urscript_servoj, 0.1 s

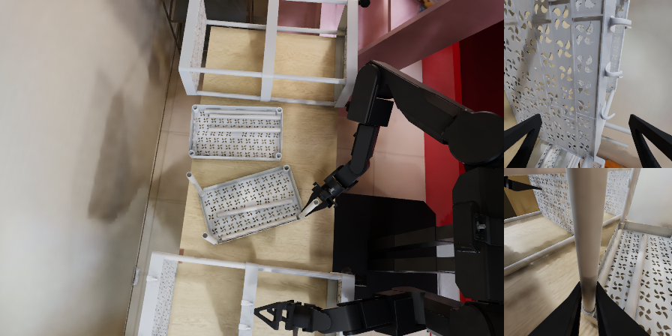R joints -41 44 106 -107 -55 -33 -19, 335 -72 90, 66 70 -29, 73 -68 0, 15. L joints 3 5 8 120 78 53 -16, 441 232 191, 92 0 -38, 38 1 92, 99. Camera 494 122 1285, 3 -26 -97, -99 -11 0
servoj([-0.7091, 0.7609, 1.8549, -1.8592, -0.9610, -0.5747, -0.3390]) # right
rq_move(217) # right
servoj([0.0463, 0.0806, 0.1436, 2.0860, 1.3570, 0.9264, -0.2725]) # left
rq_move(3) # left

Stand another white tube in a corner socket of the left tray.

servoj([-0.7051, 0.7600, 1.8546, -1.8404, -0.9651, -0.5587, -0.3514]) # right
rq_move(255) # right
rq_move(1) # left
